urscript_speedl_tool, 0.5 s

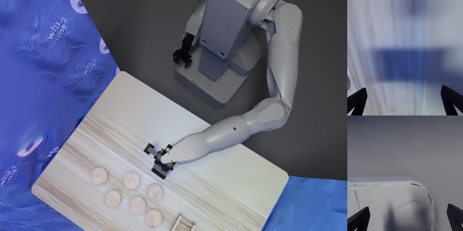R 51 1494 735, -23 93 -30, -78 1 62, 89. L -31 1018 18, 0 100 0, 57 0 82, 89. Base. Camera 1091, 0 97 22, 100 0 0

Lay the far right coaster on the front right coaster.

speedl(in_tool([0.000, 0.000, 0.000, 0.00, 0.00, 0.00]), a=5) # right
rq_move(3) # right
speedl(in_tool([0.000, 0.000, 0.000, 0.00, 0.00, 0.00]), a=5) # left
rq_move(2) # left
set_base([0.049, -0.003, -0.046])
